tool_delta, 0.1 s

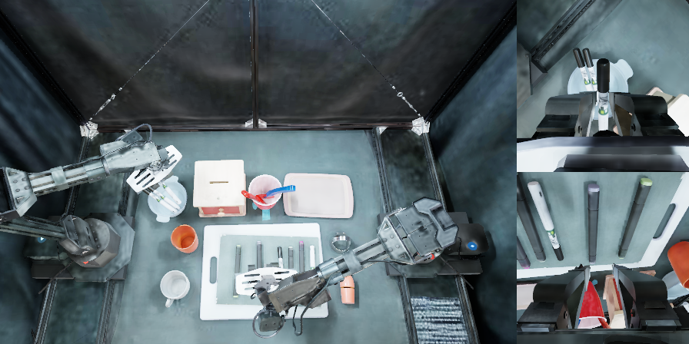R 1 945 157, -17 90 40, -98 -15 -8, 21. L -282 902 394, -21 96 20, 70 0 72, 12. Camera 1061, 0 91 42, 100 0 0

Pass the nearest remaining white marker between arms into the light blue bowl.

R517468512509504502499 L514495531505509489488
